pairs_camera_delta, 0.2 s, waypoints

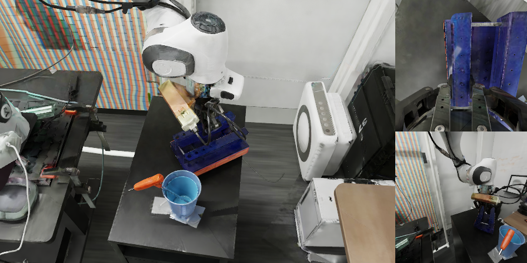R 16 -9 913, -1 59 80, 48 71 -52, 26. Camera 821, 0 -60 -80

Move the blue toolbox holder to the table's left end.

position x=+3 y=+1 z=+0 rotation rx=-0.3 ry=+0.6 rz=-0.3 grip=-26
